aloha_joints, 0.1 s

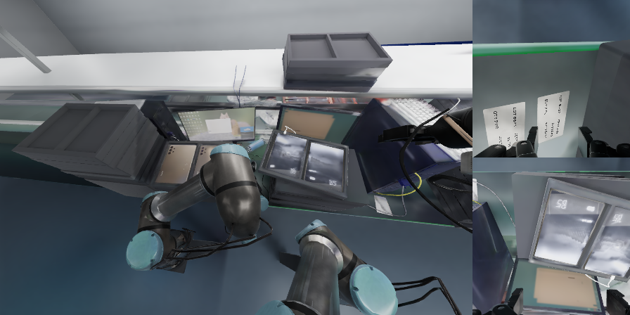R joints 45 -128 111 -95 -70 -41, 370 -403 680, 49 1 -87, 0 100 1, 88. L joints 19 -33 123 -163 -55 -77, 397 72 33, 47 41 -78, -11 90 41, 46. Camera 62 -12 1033, 51 14 -85, 13 -99 -9
[0.325, -0.576, 2.140, -2.839, -0.956, -1.337, 0.53, 0.781, -2.230, 1.945, -1.651, -1.215, -0.717, 1.00]

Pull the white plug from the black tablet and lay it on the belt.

[0.323, -0.578, 2.136, -2.831, -0.957, -1.337, 0.59, 0.781, -2.230, 1.945, -1.651, -1.215, -0.717, 1.00]
